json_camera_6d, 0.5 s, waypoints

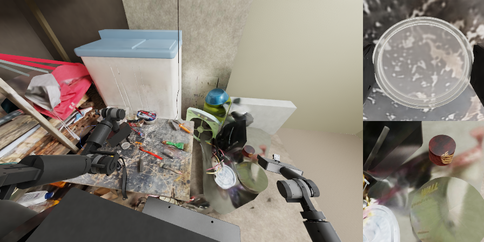R 524 235 723, 19 -3 98, 95 24 -18, 86. L -410 171 854, 0 71 70, 51 -60 61, 56. Base. Head 16 44. Camera 745, 0 -71 -70
{"right": {"position": [0.524, 0.235, 0.723], "rotation": [0.227, -0.971, -0.076, 0.955, 0.237, -0.180], "gripper": 0.086}, "left": {"position": [-0.410, 0.171, 0.854], "rotation": [-0.859, -0.361, 0.363, 0.512, -0.601, 0.614], "gripper": 0.056}, "base": [0.000, 0.000, 0.000], "head": [0.277, 0.765]}

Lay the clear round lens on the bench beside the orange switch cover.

{"right": {"position": [0.524, 0.235, 0.723], "rotation": [0.227, -0.971, -0.076, 0.954, 0.237, -0.181], "gripper": 0.086}, "left": {"position": [-0.410, 0.176, 0.859], "rotation": [-0.862, -0.358, 0.360, 0.508, -0.602, 0.616], "gripper": 0.078}, "base": [0.000, 0.000, 0.001], "head": [0.276, 0.765]}
